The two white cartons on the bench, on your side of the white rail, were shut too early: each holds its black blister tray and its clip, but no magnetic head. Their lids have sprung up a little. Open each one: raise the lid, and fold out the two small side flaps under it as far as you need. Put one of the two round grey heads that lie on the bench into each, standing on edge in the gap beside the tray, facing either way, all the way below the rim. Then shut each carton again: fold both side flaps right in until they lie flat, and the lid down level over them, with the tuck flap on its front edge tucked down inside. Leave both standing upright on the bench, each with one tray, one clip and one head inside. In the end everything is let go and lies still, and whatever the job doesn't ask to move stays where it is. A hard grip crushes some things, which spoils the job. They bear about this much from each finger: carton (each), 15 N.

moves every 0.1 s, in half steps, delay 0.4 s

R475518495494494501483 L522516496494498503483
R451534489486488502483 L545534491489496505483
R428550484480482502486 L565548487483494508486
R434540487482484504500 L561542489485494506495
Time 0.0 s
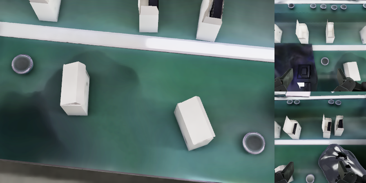C573 R593619301502588548600503491089e568569152 L416621319507589545599498488089e417567170

R434546485484484504500 L563548489484494504500
R436550485484486504500 L565552487484494504500
R428560482482484504500 L571560486482494504500
R442550484486488504500 L559550490486494504500
R440554484484488504500 L559554491486494504500
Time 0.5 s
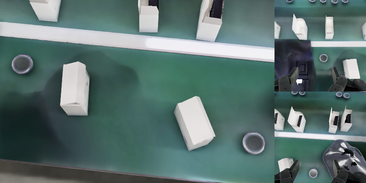C573 R585626299498591541600503498072e571568153 L423628318502592539599502490072e419566171

R440556484486488504500 L561558491486494504500
R432564483484488504500 L568566493486494504500
R444552488488490503500 L558554496490494501500
R443556492488490503500 L558558498490494501500
R441560494490490503500 L560560497490494501500
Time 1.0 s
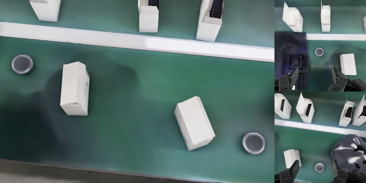C573 R574636297494595532600504507072e575565156 L433638315497595531600505492072e419561176

R435568493488488503500 L566568495488494503500
R447556496490492503500 L556558496490494503500
R445558496490492503500 L558560496490494501500
R443562498488492503500 L560564497490494501500
R437572495488490503500 L568568497488494501500
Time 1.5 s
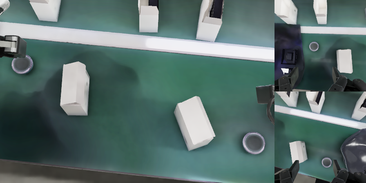C573 R564648293490597522599507515072e579561161 L441648313494597524600508494072e421556183

R447560498490492503500 L560556499490494501500
R447564498488490503500 L562558499488494501500
R447566496486488504500 L566562501486494502500
R443570496486486504500 L566566501486494504500
R451560497488488503500 L559558504486494504500
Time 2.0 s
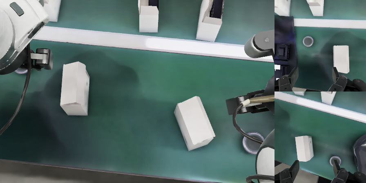C573 R554659291488598514597509521072e582554171 L449660310490598518599511496072e423550193

R458556501486488504500 L551552506486494504500
R464546504488488503500 L543546509488494503500
R467538508489488505500 L538540512488494503500
R471532509490488505500 L533536510490494505500
R475526511492490505500 L530530513492496503500
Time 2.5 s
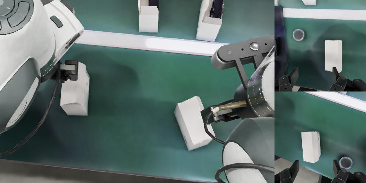C573 R546671288486599505596512527072e582547185 L458671308487599510599513498072e427545206

R479520512494492505500 L526524513494496503500
R481516512494492505500 L523520512
R481514510496494504500 L521518512496498502500
R481514510496494504500 L521516512496498502500
R483514510496494502500 L521516512
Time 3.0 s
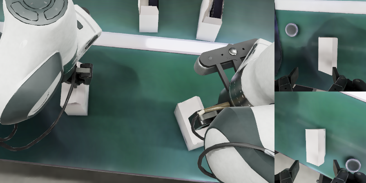C573 R542677287485599497594515532072e580543196 L462677307485599503599515499072e430543217

R485508510 L517512512
R489504511 L513508513
R491500513 L511502513
R493498513 L509500513
R493496511 L509498513
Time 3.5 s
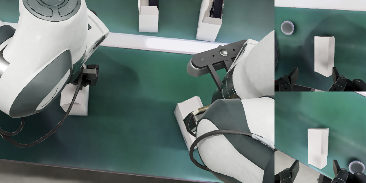C573 R540680287485599493592516534072e579542202 L464680307484599500599516499072e430542223

R493496511 L507498509
R493496509 L505500506
R495498507
hold
hold
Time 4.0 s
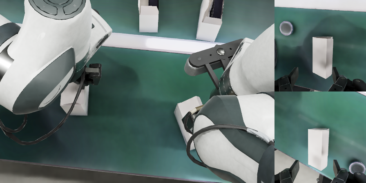C573 R540681288485599493592517535072e578541204 L465680308483599500599517500072e431542225

hold
hold
hold
hold
R495522511495504513500 L508522515500500514500
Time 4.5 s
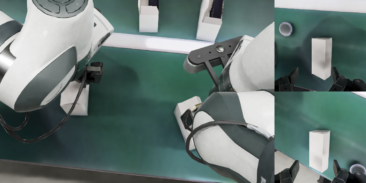C573 R539680289484598493592517535072e578541206 L465681309483599500599517500072e431542228

R488546523492510523500 L517546530499502526500
R494566521489508527500 L521564526497502530500
R502578518489504525500 L526576513493498527500
R501570510491500513500 L514570502490496515500
R497556506494500505500 L502556498489494507500
R486538500 L485538496490496503500
R477524494 L471522495494496505500
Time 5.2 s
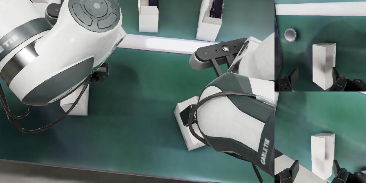C573 R537686290469595491590532530072e577541214 L466686312469595506595531498072e431543238

R477512492 L467510496496498504500
R479504490 L467502496
R483498492 L469498493
R485494494 L469496491
R489492493 L469492491
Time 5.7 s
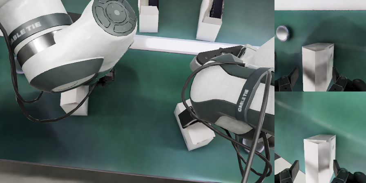C573 R535694290467594488589535529072e572541225 L466695312467595501595533499072e429545254

R489490493 L471490491
R489486493 L473486493
R491484493 L475484493
R491480493 L477482490
R493478495 L479480488
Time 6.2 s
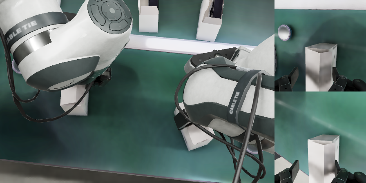C573 R534694289467594488589535530072e571541225 L464695312467594500594533501072e428545254

R493474493 L479480488
R495474492 L479480488
R497472490 L481478488
R499470488 L480478486
R500470486 L480476486
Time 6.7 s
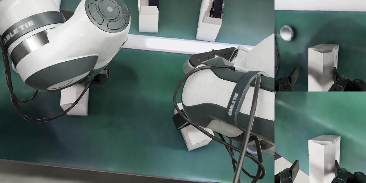C573 R533694290467594488589535530072e571541225 L463693313467594501594533501072e429544252

R500470484 L480476484
R502470480 L482474484496504504500
R502468480 L482474484496504504500
R502468480 L484474484497504506500
R502468480 L486474483497504506500
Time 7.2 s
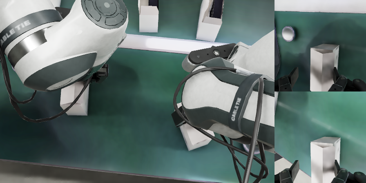C573 R533691291468594490589534531072e573541223 L463691313468595501595532501072e429544249

R504474481 L490478483497502506500
R506480481 L494482483496502504500
R506484481 L492484483496502504500
R506488479 L492486483494502505500
R506488479 L490488483494502505500
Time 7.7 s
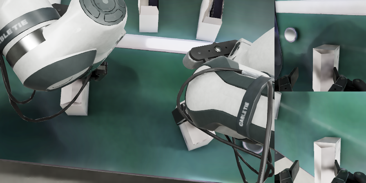C573 R532688291467594490589534531072e574541220 L463689314467595501595533501072e430543246

R504488479 L490488483494502505500
R504488479 L490488485494502505500
R504488481 L493488489
R501490488 L493490493
R501492492 L496494496
R500496496 L496498500
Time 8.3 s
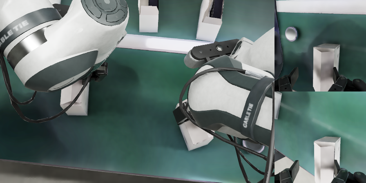C573 R533688291467594489589534530072e575541219 L463688312467594500594533500072e430543245

L496502500
L496504500
R500504502 L498504500
R500504502 L500504498
R500504502 L502504498
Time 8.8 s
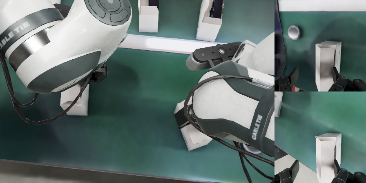C573 R533686289467594489589535530072e577541216 L462686312465594500594535499072e431543242

R500504502 L502504498
R500504502 L502504498
R500504502 L502504500
R500504502 L502504500
R500504502
R500504504 L502504502
R498502504 L502502502
R498502504
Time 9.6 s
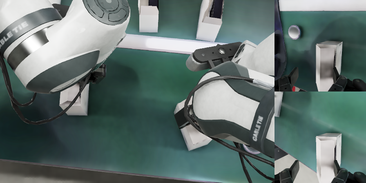C573 R533686289467594489589535529072e577541216 L462686311465594500594535499072e431543242

R499500506
R499498506
R498498504 L502502502
L502500502
L502500502
L502500502
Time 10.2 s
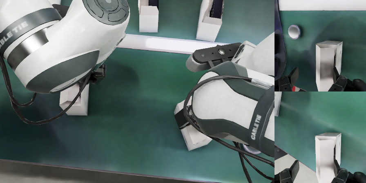C573 R533687289467594488589535529072e577541216 L462687311465594499594535499072e431543243

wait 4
R498510502 L502508504
R499520506 L507516505502500498500
R494520503 L498518504
R492520501 L488516501
R492512503 L484510500
R494506503 L484504500
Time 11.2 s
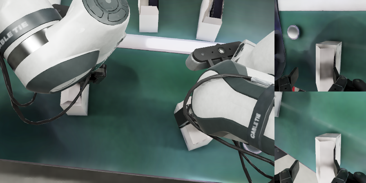C573 R533687289467594488589535530072e576541217 L462687311466594500594534499072e431543243

R494500505 L486498502
R496496504 L488494503
R496494504 L488492503
R494490505 L488488501
R494486503 L486484502
